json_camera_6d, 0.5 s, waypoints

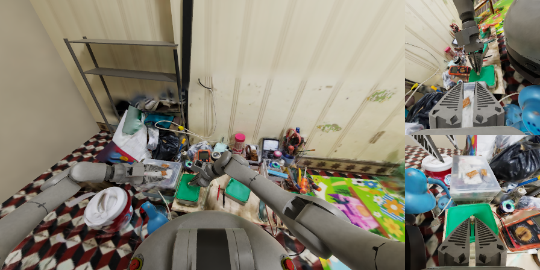R -63 279 852, -53 49 69, 29 -66 70, 12. L -200 201 756, 69 21 70, 5 94 -33, 34. Base. Camera 856, 0 -78 -63
{"right": {"position": [-0.063, 0.279, 0.852], "rotation": [-0.795, -0.571, -0.207, 0.291, -0.656, 0.696], "gripper": 0.012}, "left": {"position": [-0.200, 0.201, 0.756], "rotation": [0.726, -0.258, -0.637, 0.048, 0.944, -0.328], "gripper": 0.034}, "base": [0.000, 0.000, 0.000]}

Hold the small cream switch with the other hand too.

{"right": {"position": [-0.067, 0.284, 0.859], "rotation": [-0.788, -0.607, -0.105, 0.355, -0.587, 0.727], "gripper": 0.009}, "left": {"position": [-0.200, 0.201, 0.756], "rotation": [0.725, -0.259, -0.639, 0.049, 0.944, -0.327], "gripper": 0.036}, "base": [0.000, 0.000, 0.000]}
